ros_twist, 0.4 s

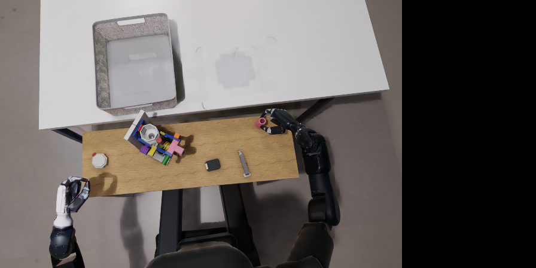R 459 -295 -24, 10 91 -40, 99 -10 1, 25, tips -55 89 160, -59 135 172, -48 91 112, -66 101 104, -85 106 97. L 321 307 184, 41 -91 7, 84 41 35, 0, tips -4 105 160, -6 136 166, 13 109 112, 26 107 111, 47 108 113. Camera 208 -24 1061, 22 -3 -97, -16 -99 -1

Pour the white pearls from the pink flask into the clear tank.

right_twist: {linear: {x: -0.001, y: -0.010, z: -0.024}, angular: {x: 0.00, y: 0.00, z: -0.02}}
right_gripper: {position: 0.000}
right_thumb: {thumb_x: 0.000, thumb_y: 0.000, thumb_z: 0.000}
right_index: {index_x: 0.000, index_y: 0.000, index_z: 0.000}
right_middle: {middle_x: 0.000, middle_y: 0.000, middle_z: 0.000}
right_ring: {ring_x: 0.000, ring_y: 0.000, ring_z: 0.000}
right_little: {little_x: 0.000, little_y: 0.000, little_z: 0.000}
left_twist: {linear: {x: 0.000, y: 0.000, z: 0.000}, angular: {x: 0.00, y: 0.00, z: 0.00}}
left_gripper: {position: 0.000}
left_thumb: {thumb_x: 0.000, thumb_y: 0.000, thumb_z: 0.000}
left_index: {index_x: 0.000, index_y: 0.000, index_z: 0.000}
left_middle: {middle_x: 0.000, middle_y: 0.000, middle_z: 0.000}
left_ring: {ring_x: 0.000, ring_y: 0.000, ring_z: 0.000}
left_little: {little_x: 0.000, little_y: 0.000, little_z: 0.000}
